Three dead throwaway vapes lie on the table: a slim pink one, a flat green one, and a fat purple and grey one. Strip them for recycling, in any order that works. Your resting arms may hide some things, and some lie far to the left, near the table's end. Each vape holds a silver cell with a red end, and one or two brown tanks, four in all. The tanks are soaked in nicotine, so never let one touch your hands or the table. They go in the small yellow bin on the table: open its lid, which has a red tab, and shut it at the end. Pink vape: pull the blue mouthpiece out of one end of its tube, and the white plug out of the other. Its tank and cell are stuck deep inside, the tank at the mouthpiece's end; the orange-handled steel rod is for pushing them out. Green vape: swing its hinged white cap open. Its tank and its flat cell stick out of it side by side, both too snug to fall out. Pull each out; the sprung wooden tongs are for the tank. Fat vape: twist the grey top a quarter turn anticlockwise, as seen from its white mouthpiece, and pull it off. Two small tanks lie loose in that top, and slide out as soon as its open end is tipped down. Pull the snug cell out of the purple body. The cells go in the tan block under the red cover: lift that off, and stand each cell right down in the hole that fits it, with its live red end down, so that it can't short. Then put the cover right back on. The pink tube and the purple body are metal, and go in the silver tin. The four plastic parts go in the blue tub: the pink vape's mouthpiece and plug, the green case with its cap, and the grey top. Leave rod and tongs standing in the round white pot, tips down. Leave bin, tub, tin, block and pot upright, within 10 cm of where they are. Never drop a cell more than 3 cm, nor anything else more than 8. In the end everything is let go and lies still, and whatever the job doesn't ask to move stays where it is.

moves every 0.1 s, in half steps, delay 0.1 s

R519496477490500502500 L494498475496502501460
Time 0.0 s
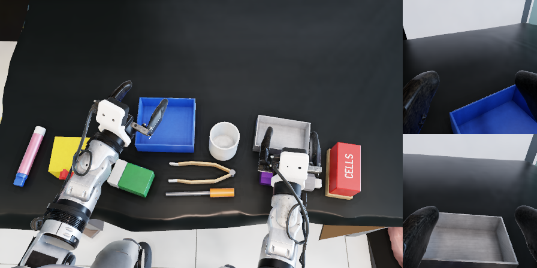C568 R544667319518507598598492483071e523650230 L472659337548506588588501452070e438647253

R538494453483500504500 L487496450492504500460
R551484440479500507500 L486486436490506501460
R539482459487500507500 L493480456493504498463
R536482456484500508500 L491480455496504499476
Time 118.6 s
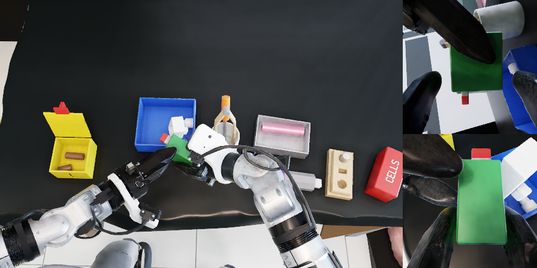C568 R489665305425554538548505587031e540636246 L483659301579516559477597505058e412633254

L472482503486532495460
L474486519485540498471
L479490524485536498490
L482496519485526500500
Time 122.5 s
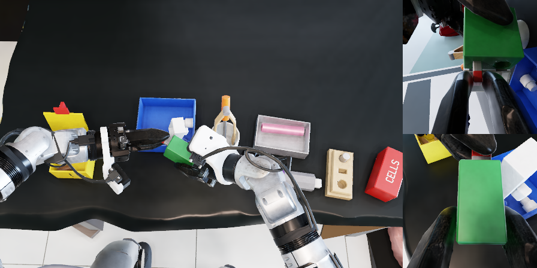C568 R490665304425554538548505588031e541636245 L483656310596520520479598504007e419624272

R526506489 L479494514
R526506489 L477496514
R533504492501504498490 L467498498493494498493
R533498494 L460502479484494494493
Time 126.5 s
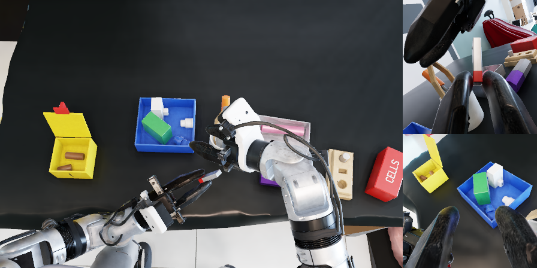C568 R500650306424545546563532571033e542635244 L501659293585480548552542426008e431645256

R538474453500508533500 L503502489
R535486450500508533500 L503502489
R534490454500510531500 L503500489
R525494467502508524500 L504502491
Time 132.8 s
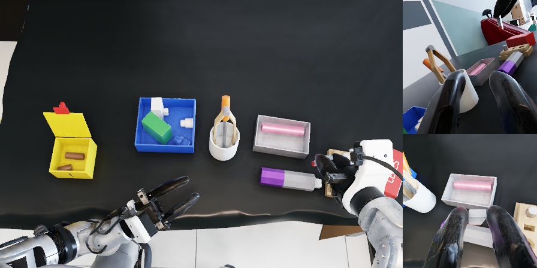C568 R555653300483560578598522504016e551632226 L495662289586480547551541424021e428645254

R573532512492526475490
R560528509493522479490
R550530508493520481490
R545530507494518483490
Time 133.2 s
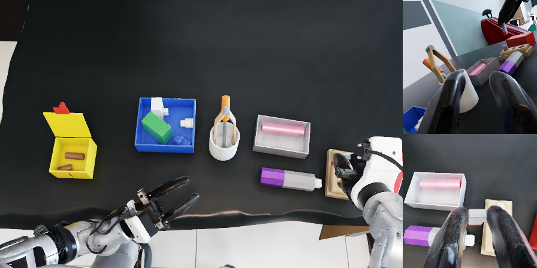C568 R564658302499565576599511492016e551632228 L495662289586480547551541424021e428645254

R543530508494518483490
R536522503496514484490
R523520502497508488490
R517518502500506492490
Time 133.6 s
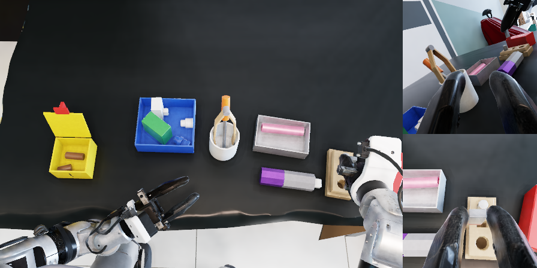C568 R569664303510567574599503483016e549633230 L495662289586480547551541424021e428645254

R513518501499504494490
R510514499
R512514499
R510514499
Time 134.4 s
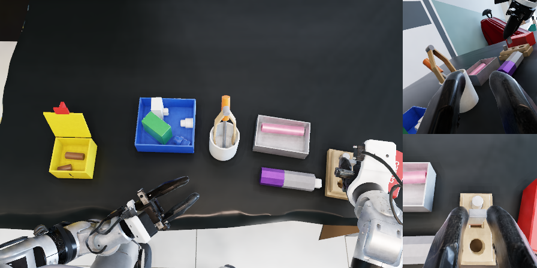C568 R571669304512567573598502482016e548635230 L495662289586480547551541424021e428645254

R506498499
R506498499
R506498499
R506498499
R504498499
hold
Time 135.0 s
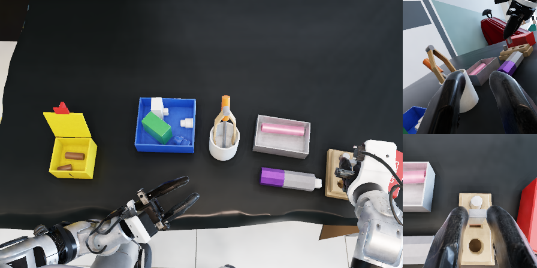C568 R571669303513567573598501482016e548635230 L495662289586480547551541424021e428645254

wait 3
R501504498501502498490
R503510495502504500490
R501506498
hold
R499504502
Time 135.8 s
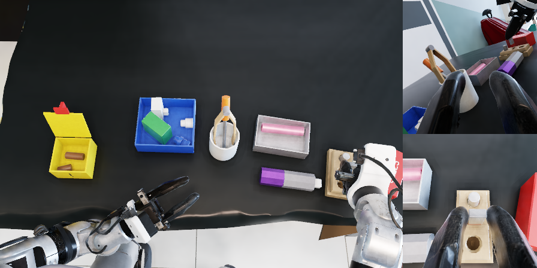C568 R572670303514566573598500481016e548636229 L495662289586480547551541424021e428645254

R499508502
R498514500
R498514500
R496516501
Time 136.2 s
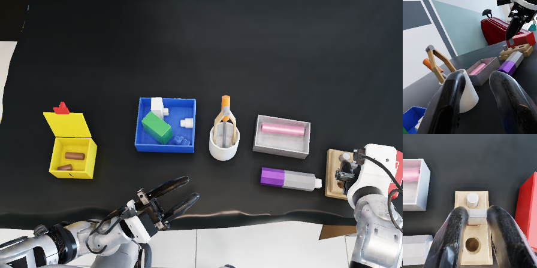C568 R572671303515566574598500480016e547636230 L495662289586480547551541424021e428645254

R496516501
R494518501
R494524500
R491524498
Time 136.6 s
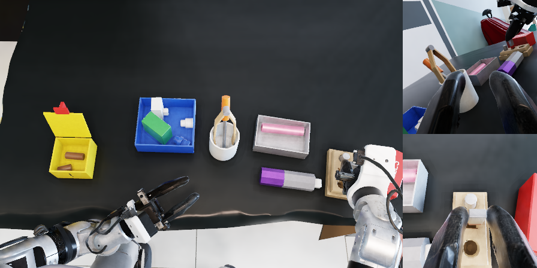C568 R573671304516563576598499480016e547636230 L495662289586480547551541424021e428645254

R490530494495500503490
R490536492493500504490
R490536492493500504490
R489536488491500504490
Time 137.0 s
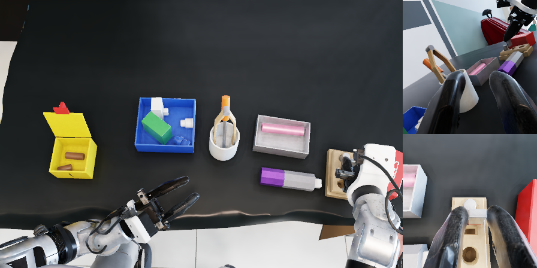C568 R573671305516561577598499480016e547637230 L495662289586480547551541424021e428645254

R488536485489500505490
R485536483487500507490
R487536483487500507490
R487536483487500507490
R487536483487502507490
R487536483487502507490
R487536483487500507490
R485524483487500507490
R487512481487500507490
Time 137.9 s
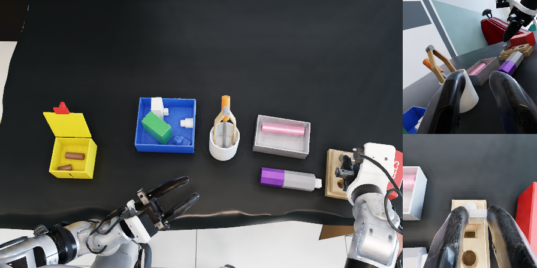C568 R573671305516562577598498481016e547636230 L495662289586480547551541424021e428645254

R487502481489500507490
R490490484491502506490
R492492492495500503490
R496494499
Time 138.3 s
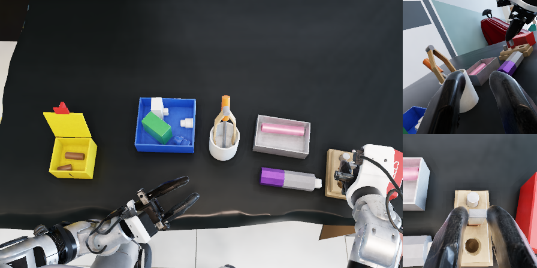C568 R572671303515566573598500481016e547636230 L495662289586480547551541424021e428645254

R499496502
hold
hold
R497498503
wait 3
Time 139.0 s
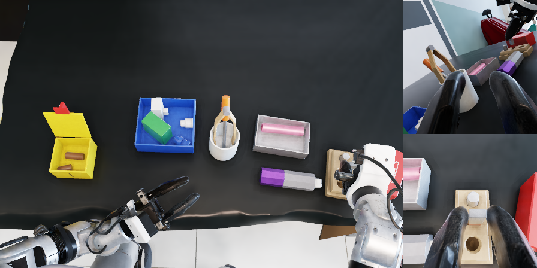C568 R572670303515566573598500481016e547636230 L495662289586480547551541424021e428645254

R498500500
R496500499
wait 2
R500504498
R501504498
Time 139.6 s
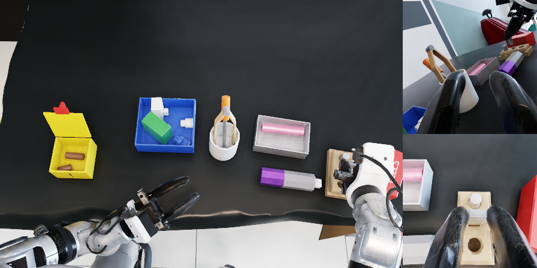C568 R571670303514566574598500481016e547636230 L495662289586480547551541424021e428645254

R500504498
R500506498
R502506500
R502504501
R502506500
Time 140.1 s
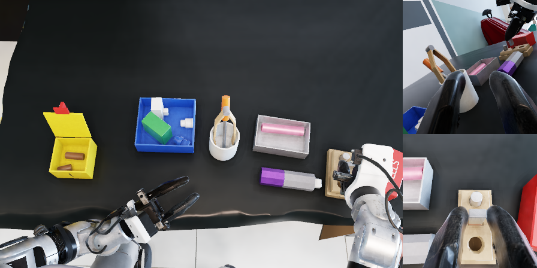C568 R571671303514566574598500481016e547636229 L495662289586480547551541424021e428645254

R500504500
R500506500
R500508500
R500508500
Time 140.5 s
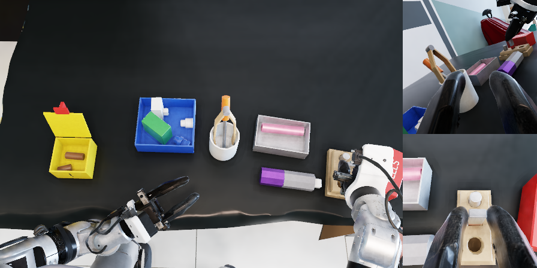C568 R571671303515566574598500480016e547636229 L495662289586480547551541424021e428645254

R500508498
R500510500
R500514500
R500518500
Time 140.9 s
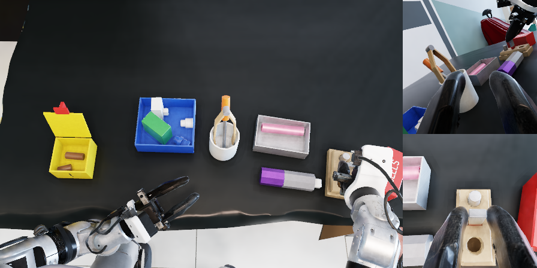C568 R571672303515566574598500480016e547637230 L495662289586480547551541424021e428645254

R500520500
R498520500
R500516500
R500510500
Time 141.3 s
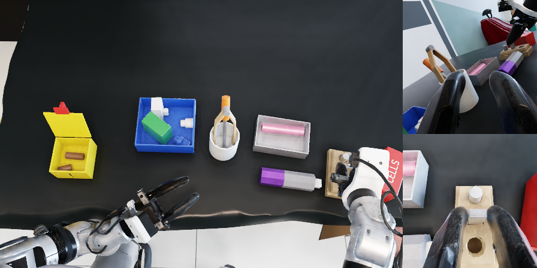C568 R571675303515566574598500480016e546637230 L495662289586480547551541424021e428645254

R500506500
R498502500
R498502500
hold
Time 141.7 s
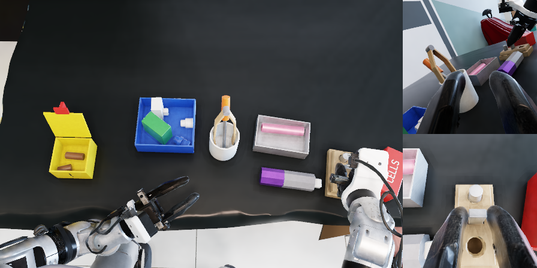C568 R571675303514566574598501480016e546637230 L495662289586480547551541424021e428645254

R498502500498500500514
R498502500498500500511
R498502500498500500508
hold
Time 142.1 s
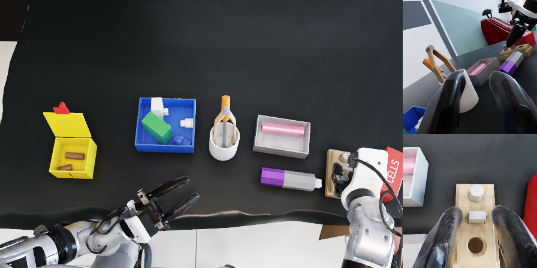C568 R571676303514567573598500481026e546637230 L495662289586480547551541424021e428645254

hold
hold
R498462492500498498500
R496424484498496499500
R484420487495482495500
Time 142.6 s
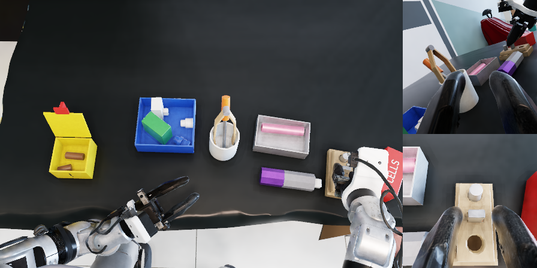C568 R571668301514567572598498483026e548635229 L495662289586480547551541424021e428645254

R477444491490472492500
R472466495485464491500
R467476498483462492500
R466484496483462490500
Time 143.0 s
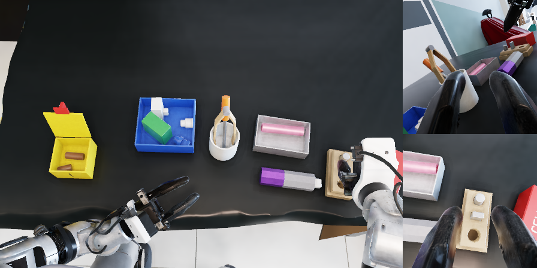C568 R566661301503573569600492504026e553628229 L495662289586480547551541424021e428645254

R466490496482462488500
R466492496482462488526
R466492496482462488526
R466496496482462488514
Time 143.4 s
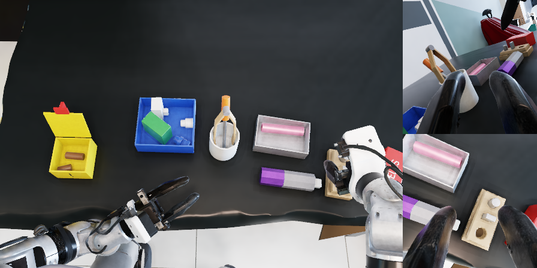C568 R560659301493579560595486529051e555622232 L495662289586480547551541424021e428645254

R466500496482464486500
R466504496482464486500
R466506494482464486500
R468508496482464486500
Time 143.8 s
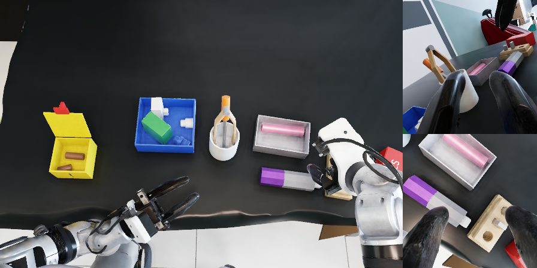C568 R554659301487585551586484549052e556619235 L495662289586480547551541424021e428645254

R468510496482464486500
R470512495482464486500
R470516495482464486500
R472518497482464486500
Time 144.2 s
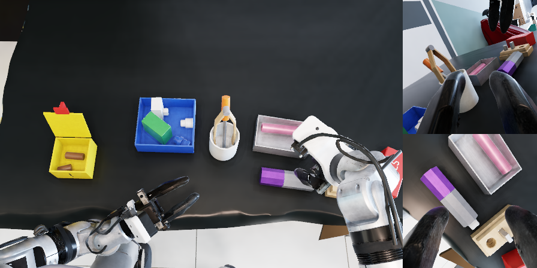C568 R546661300484592536568484572052e554616241 L495662289586480547551541424021e428645254

R473520499482466486500
R475522498482466486500
R477522498482466484500
R479524497482466484500
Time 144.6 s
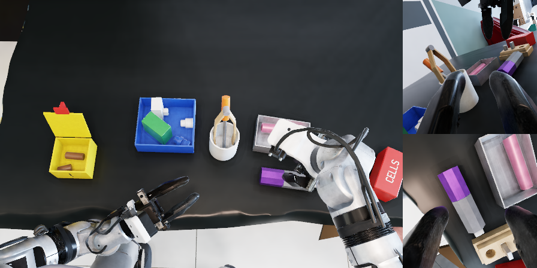C568 R541664300485596524551487585052e552615246 L495662289586480547551541424021e428645254

R481524497482466486500
R491516498487478491500
R494514500489480490500
R492514502492480492500
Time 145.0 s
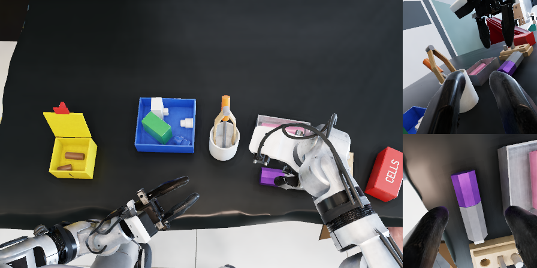C568 R538668299488599513534492594052e550616250 L495662289586480547551541424021e428645254

R490514502492480492500
R499508502494488493500
R499506502495490495500
R499506502495488495500
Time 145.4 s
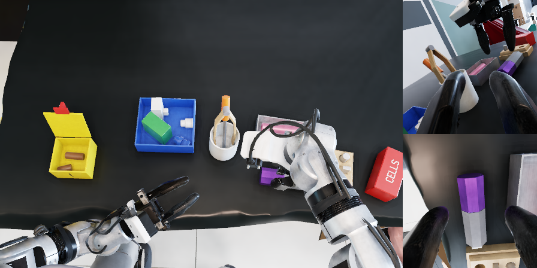C568 R536671299491599506523496597052e547616253 L495662289586480547551541424021e428645254

R495508503494486493500
R497510503494486493500
R497508503495488495500
R501502504497494497500
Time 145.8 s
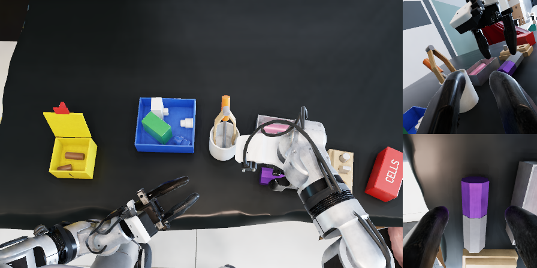C568 R535673299494600501514500599052e546616255 L495662289586480547551541424021e428645254

R501496506e498488507
R503494505e499488504
R501496504
R503498503
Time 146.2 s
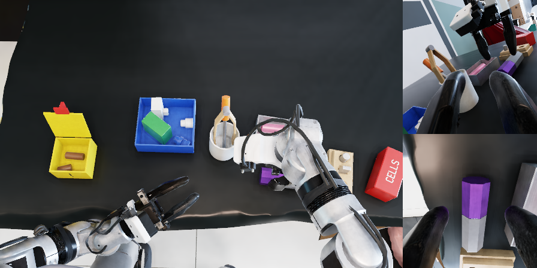C568 R535673299496600500513500599052e545616256 L495662289586480547551541424021e428645254

R501496506
R501496504
R499496504
R499496502
